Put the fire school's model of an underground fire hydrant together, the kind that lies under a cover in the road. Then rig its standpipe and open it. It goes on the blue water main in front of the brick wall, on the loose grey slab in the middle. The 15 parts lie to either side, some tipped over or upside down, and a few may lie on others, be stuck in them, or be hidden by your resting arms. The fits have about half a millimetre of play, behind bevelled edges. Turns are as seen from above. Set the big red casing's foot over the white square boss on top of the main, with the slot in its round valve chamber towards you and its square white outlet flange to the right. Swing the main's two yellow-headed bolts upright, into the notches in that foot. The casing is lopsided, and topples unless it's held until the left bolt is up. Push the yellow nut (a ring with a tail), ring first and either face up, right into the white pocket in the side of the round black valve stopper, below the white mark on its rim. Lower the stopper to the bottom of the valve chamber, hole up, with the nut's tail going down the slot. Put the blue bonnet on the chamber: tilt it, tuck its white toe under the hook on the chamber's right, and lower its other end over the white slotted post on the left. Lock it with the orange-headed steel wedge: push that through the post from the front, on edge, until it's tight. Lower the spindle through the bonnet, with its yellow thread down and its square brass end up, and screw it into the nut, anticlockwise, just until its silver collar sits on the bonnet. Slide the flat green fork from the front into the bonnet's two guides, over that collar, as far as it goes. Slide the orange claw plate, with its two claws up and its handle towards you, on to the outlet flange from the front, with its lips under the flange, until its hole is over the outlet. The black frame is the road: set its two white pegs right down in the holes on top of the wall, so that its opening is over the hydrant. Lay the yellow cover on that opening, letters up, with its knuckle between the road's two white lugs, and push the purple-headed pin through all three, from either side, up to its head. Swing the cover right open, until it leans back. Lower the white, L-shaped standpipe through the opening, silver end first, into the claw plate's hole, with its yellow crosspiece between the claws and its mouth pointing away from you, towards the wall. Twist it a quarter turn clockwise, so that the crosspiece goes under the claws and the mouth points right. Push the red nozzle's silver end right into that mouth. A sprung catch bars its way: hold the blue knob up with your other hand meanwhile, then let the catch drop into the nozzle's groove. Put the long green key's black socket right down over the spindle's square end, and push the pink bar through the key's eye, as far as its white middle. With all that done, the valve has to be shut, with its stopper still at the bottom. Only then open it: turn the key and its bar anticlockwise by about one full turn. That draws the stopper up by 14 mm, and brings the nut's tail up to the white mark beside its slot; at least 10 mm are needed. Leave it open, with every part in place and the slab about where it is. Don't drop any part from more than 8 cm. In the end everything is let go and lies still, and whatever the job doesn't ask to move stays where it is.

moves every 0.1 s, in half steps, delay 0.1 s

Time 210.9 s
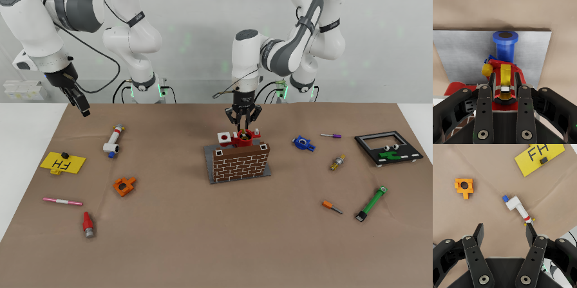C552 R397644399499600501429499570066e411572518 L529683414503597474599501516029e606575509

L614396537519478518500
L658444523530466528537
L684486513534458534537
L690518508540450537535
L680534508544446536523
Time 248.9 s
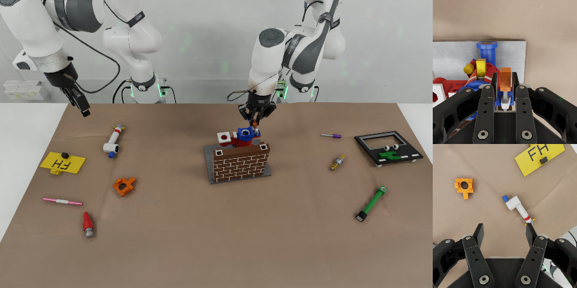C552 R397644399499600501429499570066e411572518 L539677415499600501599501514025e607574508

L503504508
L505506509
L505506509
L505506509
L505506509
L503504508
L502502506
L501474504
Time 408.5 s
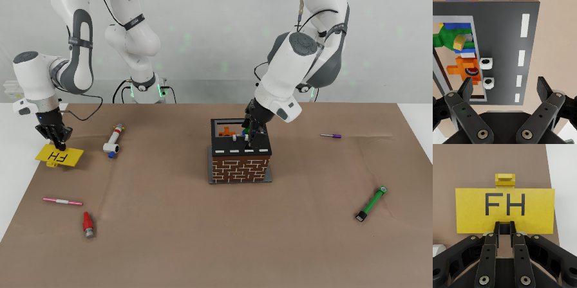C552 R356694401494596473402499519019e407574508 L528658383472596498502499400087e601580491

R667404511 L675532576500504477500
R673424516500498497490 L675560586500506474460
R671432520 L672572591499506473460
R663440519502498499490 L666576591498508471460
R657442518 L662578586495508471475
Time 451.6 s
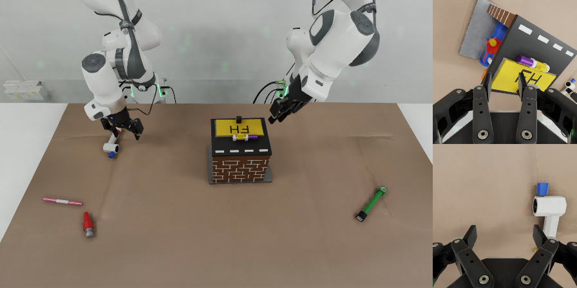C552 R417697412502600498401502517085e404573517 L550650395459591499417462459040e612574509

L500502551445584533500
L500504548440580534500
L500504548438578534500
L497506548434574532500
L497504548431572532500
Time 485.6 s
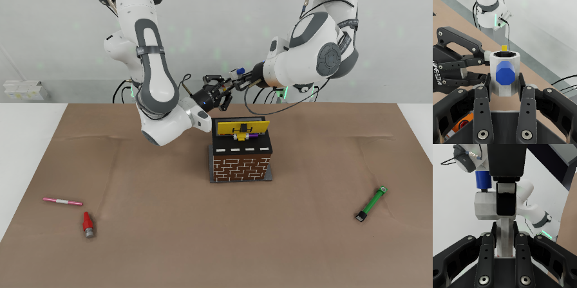C552 R520640432574493567548576455025e434585481 L522635426452564560575495566037e604578493

L497500500500500500463
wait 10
R502500499500500500520
R502500499500500500520
R502500499500500500520
R502500499500500500512
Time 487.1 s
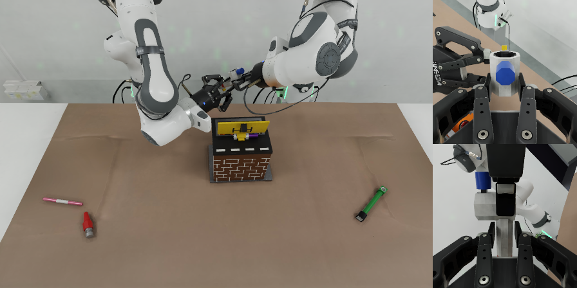C552 R520640432574493566547576455039e434585481 L521635427452564560575495566037e604578493

L503498495
L505498493
L505498493
L505498493
L505498493
L503498495
L502498496
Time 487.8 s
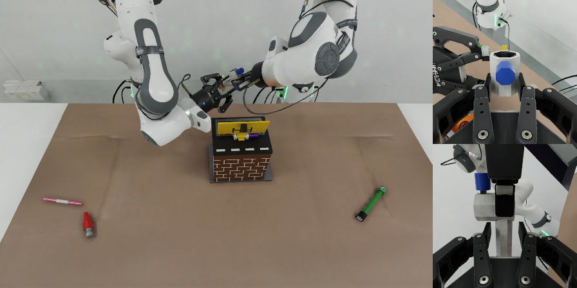C552 R520640432574493566547576455045e434585481 L521635427452564560575495566037e604578493

R484502482 L495486481502496496490
R466502466 L490472467504492489490
R434506440 L485464458509476470490
R408508420 L484464454513460452490
R382520402498504504500 L485472456518446435490
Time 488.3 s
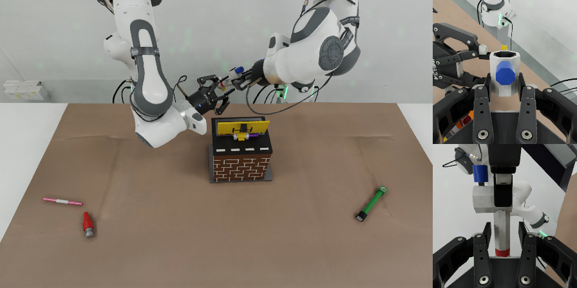C552 R515639427576493565547575454045e433586479 L521631423452566557569488572037e603578492

R368528391493510508500 L485478461517436425490
R360540391487522513500 L481480464515428422490
R358544398482530516500 L480482465513422423490
R359550405478538520500 L479484461510418426490
R363556407473544524500 L481486459507414428490
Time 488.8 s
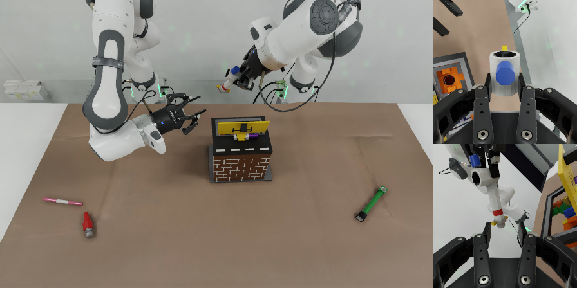C552 R490645406585501552534575443045e427589473 L520626418462580546518458589037e601579491

R366560415470550526518 L479488458503410433490
R367558422470554526518 L479488458500408436490
R367560432468558528517 L479488458497406438490
R366560437468560528505 L479488458495404443490
R367564442467562529500 L478488453491402446490
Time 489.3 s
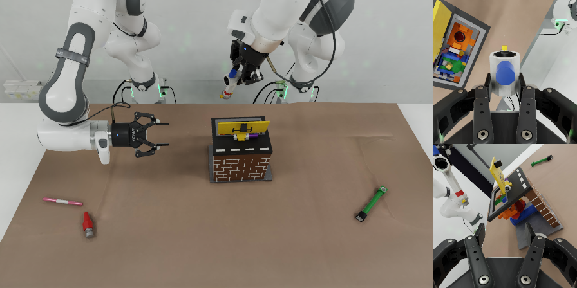C552 R464658383595526516495565424063e420586476 L519622414475592530448461576037e598580491

R370566445465562530500 L477488452486400450490
R374568447466562532500 L476492447484398454490
R378568446468562530500 L477494445482396458490
R382568441467562529500 L478512446480406465490
R382574438468560528500 L480530449478414469490
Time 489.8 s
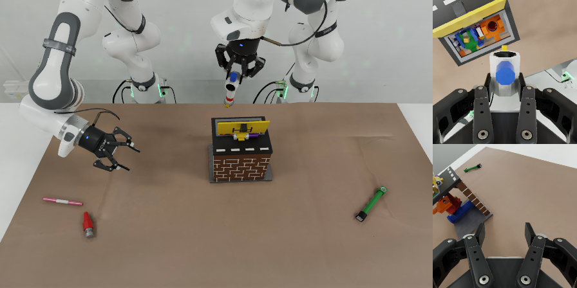C552 R437672367583547469449540424063e415580484 L517620408490599512405487527037e593582490

R382580438470556529500 L483556460484444480490
R382586435472554530500 L488572472489468486490
R380594429477548529500 L496576482494486492490
R381604423480544529500 L503574490495492494490
R390602426484536525500 L505550496496496495490
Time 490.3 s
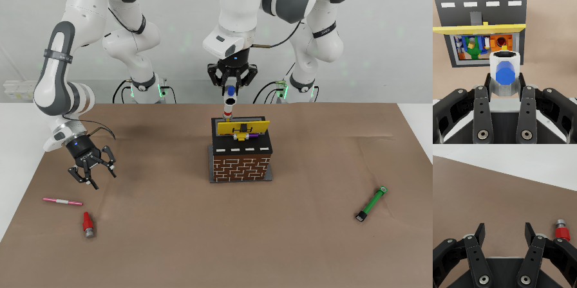C552 R413685354554550433418514444063e416582482 L514629402496600504400496498037e590583490

R396596424487530523500 L507526502496498495490
R413582429490520516500 L508508507496498495490
R425568434493512511500 L508500507496498495490
R441554445495506507500 L508498507496498495490
R453542450495502504500 L508500507496498495490
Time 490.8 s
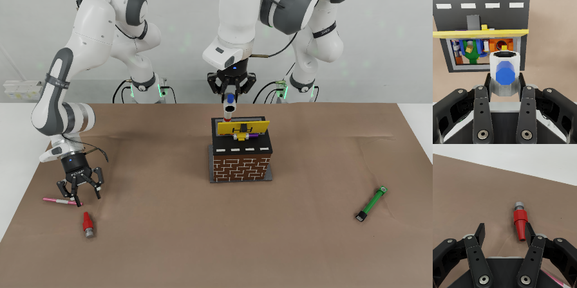C552 R396701344537552423409502458063e421591468 L513634401497600504400497498037e590583490

R469524464494502502500 L505500506
R483512472494500499500 L505502506
R494502479494500499500 L502502503
R498498484493500498500
R497498487493500498500
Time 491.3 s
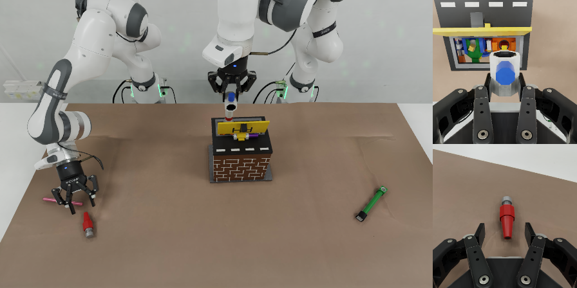C552 R392706340536552423409501458063e422596463 L514634402499600503400499497037e590582491

R497498487
R497500490
R497502492
R498504494
hold
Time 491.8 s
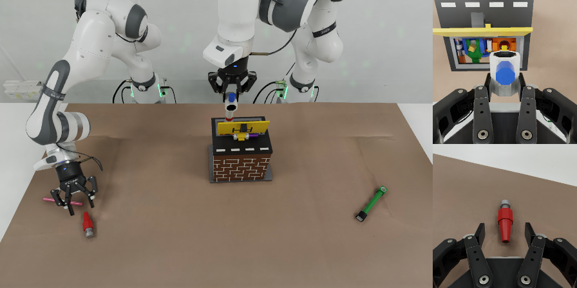C552 R392705339536550421409500458063e421596462 L514634402499600503400499497037e590582491

hold
hold
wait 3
L499510496
L498520491
L499528493
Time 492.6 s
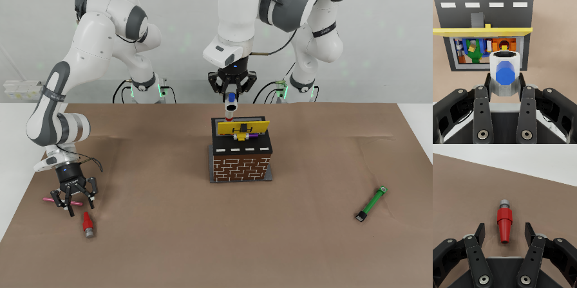C552 R392706338536550421409500458063e421597461 L514634402499600502400499497037e590582491

L501532494
L502534496
L500532497
L502532499
L502530499
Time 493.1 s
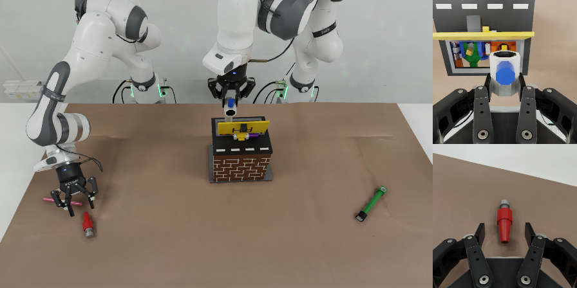C552 R392706338536550421409500458063e421597461 L514639401499600502400499496037e590582491

L502528499
L502526499
L502524499
L502520499
L502518499
